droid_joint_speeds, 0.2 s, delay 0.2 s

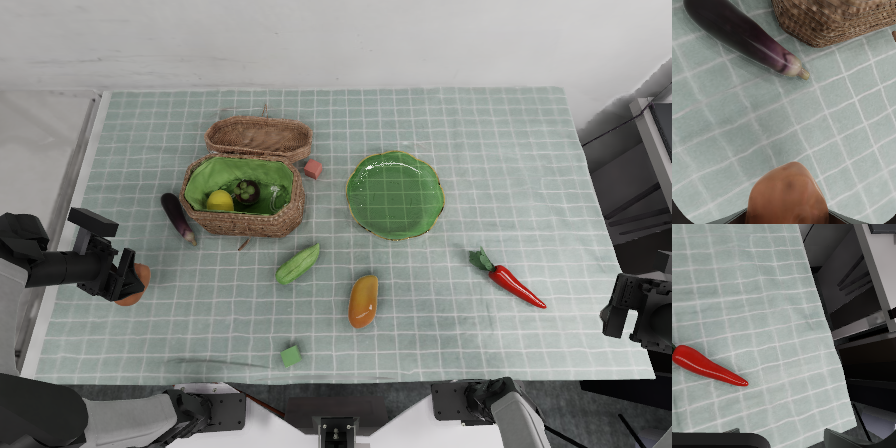R joints -53 63 70 -63 -8 -38, 145 -495 208, 45 -35 -82, -27 -93 25, 74. L joints 34 100 78 -66 23 58, 265 440 89, 23 -30 -92, -43 -88 18, 60. Camera 149 0 755, 33 -1 -94, -4 -100 0

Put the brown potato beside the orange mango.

[0.00, 0.00, 0.00, 0.00, 0.00, 0.00, 0.00, -0.04, -0.02, -0.01, -0.01, -0.01, -0.04, 0.74]
